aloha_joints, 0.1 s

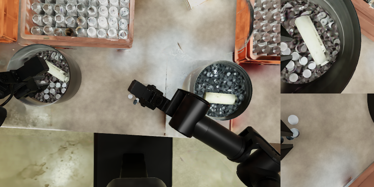R joints -12 -32 54 -117 -25 65 3, 298 -14 19, 25 44 -86, 87 -49 0, 14. L joints -2 73 -24 -128 19 65 -43, 327 340 129, 11 -19 -98, -87 -50 0, 26. Camera 301 15 867, -2 -4 -100, 1 -100 4
[-0.038, 1.269, -0.411, -2.237, 0.340, 1.130, -0.748, 0.24, -0.204, -0.555, 0.940, -2.048, -0.430, 1.142, 0.048, 0.13]

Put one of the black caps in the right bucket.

[0.007, 1.309, -0.343, -2.289, 0.393, 1.107, -0.739, 0.24, -0.204, -0.555, 0.940, -2.048, -0.430, 1.143, 0.047, 0.09]
